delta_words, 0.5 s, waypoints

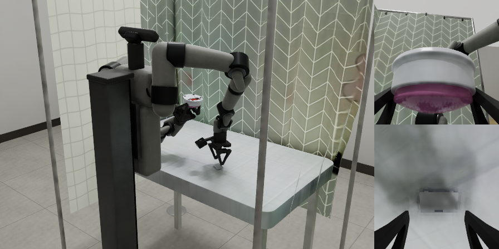R 141 783 1692, -1 100 -2, -34 1 94, 64. L 25 552 1783, 47 -77 -44, -70 -1 -71, 79. Camera 824, 0 34 94, 100 0 0

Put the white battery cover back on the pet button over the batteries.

R right 7 down 27 away 6 tipaway 1 tipright 1 open 1 L right 0 close 12
